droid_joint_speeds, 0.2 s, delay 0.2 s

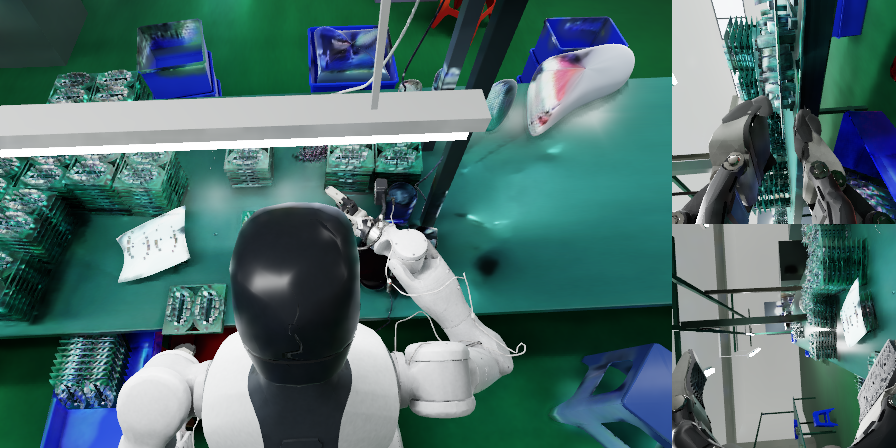R joints -67 -51 71 -129 49 37 5, 447 -61 361, 68 73 -9, -6 -6 -100, 120. L joints 139 -72 -93 -91 157 52 5, 180 371 23, 100 0 -8, -8 0 -100, 15. Camera -111 -48 1216, 50 -3 -87, -5 -100 0

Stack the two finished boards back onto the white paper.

[0.00, 0.00, 0.00, 0.00, 0.00, 0.00, 0.00, 0.00, -0.08, -0.14, -0.10, 0.06, 0.03, -0.05, 0.14, 0.88]
